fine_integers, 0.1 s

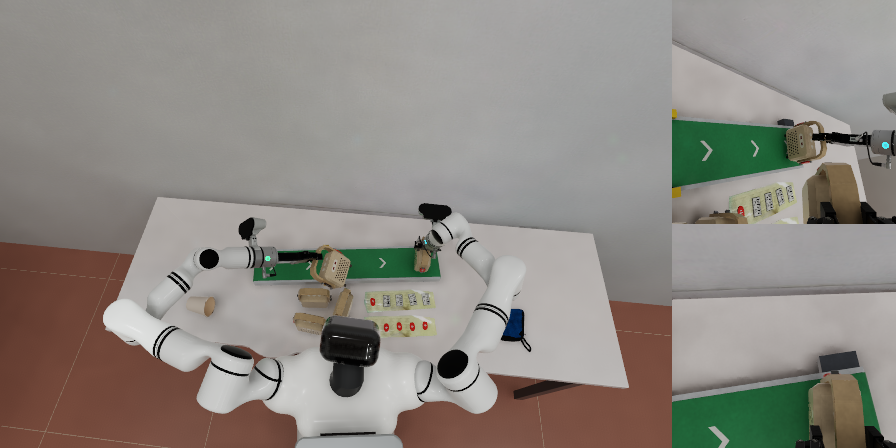R 480 -277 155, 28 -3 -96, -13 -99 -1, 39. L 358 89 344, 27 -78 -56, -16 -62 77, 22. Camera -120 2 1398, 49 2 -87, 1 -100 -2
47974,-27652,15450,30909,-1954,4475,3867,35831,8939,34356,21984,-223,3950,2194

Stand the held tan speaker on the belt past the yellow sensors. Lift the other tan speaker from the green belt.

48050,-27911,15460,30878,-2021,4460,4192,35827,8929,34354,21974,-227,3941,0
